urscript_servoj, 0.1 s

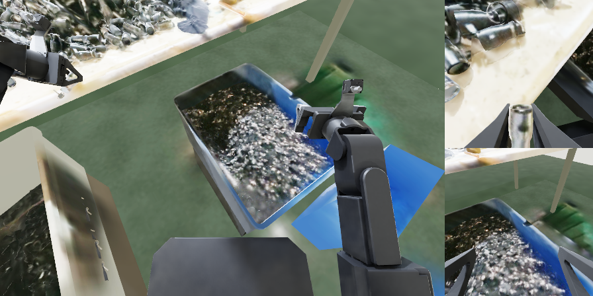R joints 2 5 -1 -112 -6 -1 43, 557 -220 -7, 93 3 -38, 2 -100 -3, 99. L joints 31 -48 -16 79 54 -9 -67, 643 418 22, 56 -15 -82, -22 -98 3, 24. Torso joints 140. Base. Camera 220 24 381, 50 0 -87, 0 -100 -1
servoj([0.0269, 0.0836, -0.0103, -1.9563, -0.1118, -0.0158, 0.7433]) # right
rq_move(2) # right
servoj([0.5409, -0.8296, -0.2870, 1.3800, 0.9357, -0.1642, -1.1620]) # left
rq_move(194) # left
set_torso([0.140])
set_base([0.000, 0.000, 0.0000])

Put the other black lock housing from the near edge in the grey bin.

rq_move(0) # right
servoj([0.5339, -0.8625, -0.2480, 1.4438, 0.9653, -0.1531, -1.1748]) # left
rq_move(255) # left
set_base([0.000, 0.000, 0.0002])
